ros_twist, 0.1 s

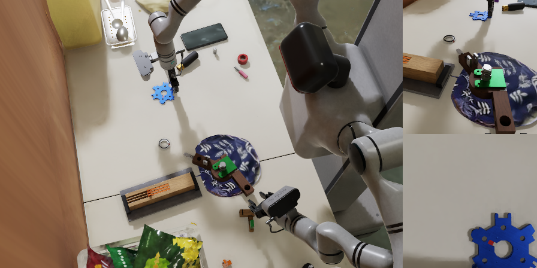R 350 -340 31, -6 -1 -100, 19 -98 0, 39. L 184 151 103, 28 -65 -71, -92 -40 1, 37. Camera 436 542 1385, -9 -44 -89, -98 21 0

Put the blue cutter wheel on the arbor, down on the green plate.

right_twist: {linear: {x: -0.001, y: -0.004, z: -0.030}, angular: {x: 0.00, y: 0.00, z: 0.00}}
right_gripper: {position: 0.038}
left_twist: {linear: {x: 0.000, y: 0.000, z: 0.000}, angular: {x: 0.00, y: 0.00, z: 0.00}}
left_gripper: {position: 0.039}
